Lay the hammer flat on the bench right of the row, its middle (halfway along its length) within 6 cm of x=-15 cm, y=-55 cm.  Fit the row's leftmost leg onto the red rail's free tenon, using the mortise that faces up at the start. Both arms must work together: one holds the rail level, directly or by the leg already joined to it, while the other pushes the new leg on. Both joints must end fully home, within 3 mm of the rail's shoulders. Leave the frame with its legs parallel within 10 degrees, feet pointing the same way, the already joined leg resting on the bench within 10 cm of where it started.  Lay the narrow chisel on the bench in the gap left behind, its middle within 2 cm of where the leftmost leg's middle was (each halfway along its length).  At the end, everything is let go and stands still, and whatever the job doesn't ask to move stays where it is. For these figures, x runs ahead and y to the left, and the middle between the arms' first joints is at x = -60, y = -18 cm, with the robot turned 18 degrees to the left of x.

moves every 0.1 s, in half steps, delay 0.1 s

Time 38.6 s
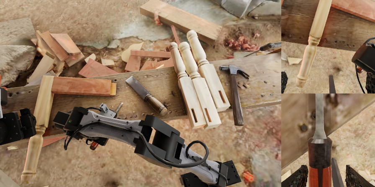C565 R468695297513598515587496451047 L422623286489589544596499527094

R492500508502498509500
R492496508500498508500
R494496507500498508500
R496496507501498506500
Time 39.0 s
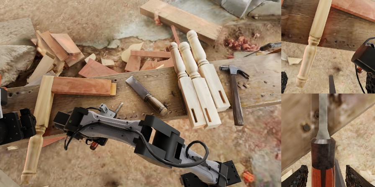C565 R467696297512598515587497451047 L422623286489589544596499527094

R494496507500498508500
R496496507501498506500
R496496507501498506500
R496496507501498506500
R496496507501498506500
R496494507501498506500
R496496507501498506500
R496496507501498506500
R496494507501498506500
R496496507501498506500
R496494507501498506500
R496494507501498506500
R496494507501498506500
R496494507501498506500
R496496507501498506500
R496494507501500506500
R494490507501500506500
R494488507500500508500
R494488507501500506500
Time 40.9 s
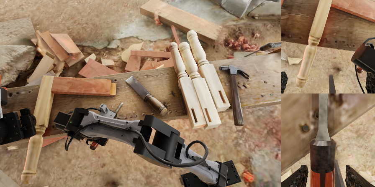C565 R467697297512598515587497451047 L422623286489589544596499527094

R494488507501500506500
R494486507501502506500
R494486507501502506500
R494482507501502506460
